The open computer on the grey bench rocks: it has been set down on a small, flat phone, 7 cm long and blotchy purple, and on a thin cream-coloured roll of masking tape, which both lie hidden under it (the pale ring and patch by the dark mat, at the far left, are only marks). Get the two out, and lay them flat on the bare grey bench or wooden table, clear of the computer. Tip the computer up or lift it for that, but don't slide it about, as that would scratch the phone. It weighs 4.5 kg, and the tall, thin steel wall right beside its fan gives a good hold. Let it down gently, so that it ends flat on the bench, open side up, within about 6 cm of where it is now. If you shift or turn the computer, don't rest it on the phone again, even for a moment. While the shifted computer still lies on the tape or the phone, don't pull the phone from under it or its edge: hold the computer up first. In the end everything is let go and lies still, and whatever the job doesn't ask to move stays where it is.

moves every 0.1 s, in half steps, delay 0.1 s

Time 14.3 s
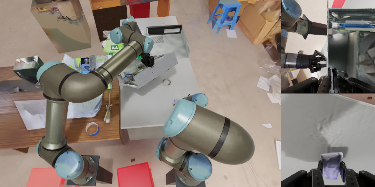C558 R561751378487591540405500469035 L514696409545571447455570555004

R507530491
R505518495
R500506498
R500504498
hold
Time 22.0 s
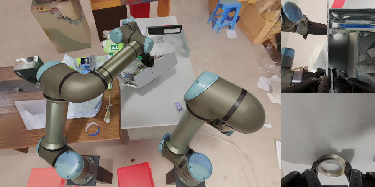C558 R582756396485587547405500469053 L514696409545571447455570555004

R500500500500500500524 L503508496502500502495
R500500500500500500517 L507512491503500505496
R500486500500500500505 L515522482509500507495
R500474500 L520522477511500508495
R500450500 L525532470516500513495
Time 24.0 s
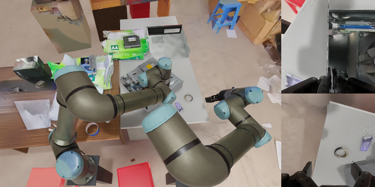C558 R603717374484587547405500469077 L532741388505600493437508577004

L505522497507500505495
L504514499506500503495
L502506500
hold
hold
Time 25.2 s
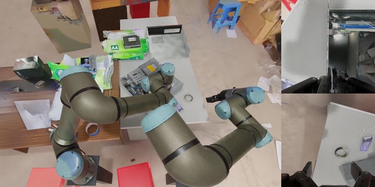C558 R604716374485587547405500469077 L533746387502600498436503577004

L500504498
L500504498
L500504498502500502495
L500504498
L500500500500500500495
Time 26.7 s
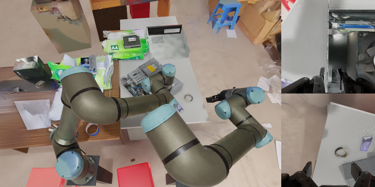C558 R604716374485587547405500469077 L533745387501600500436501577027

L500428500
L490408513
L478400525
L458408550
L445422564
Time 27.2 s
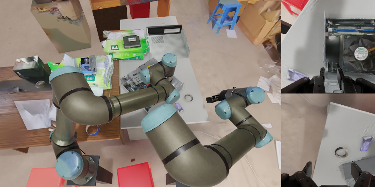C558 R604716374485587547405500469077 L531726390501600500436501577027

L443440568
L448448559
L463462543
L470470534
L485484518
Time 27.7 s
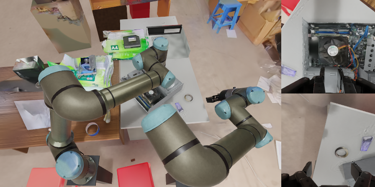C558 R604716374485587547405500469077 L520714403501600500436501577027

L493494507
hold
hold
hold
hold
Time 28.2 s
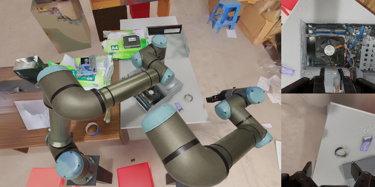C558 R604716374485587547405500469077 L518713404501600500436501577027

hold
hold
hold
hold
hold
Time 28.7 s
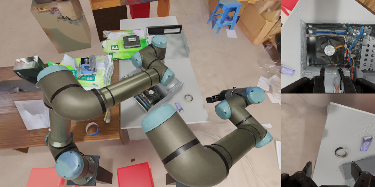C558 R604716374485587547405500469077 L519713404501600500436501577027

hold
hold
hold
hold
hold
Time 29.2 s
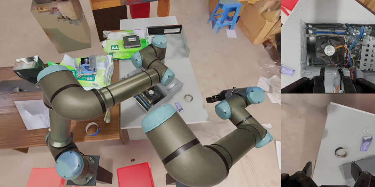C558 R604716374485587547405500469077 L519713404501600500436501577027

done
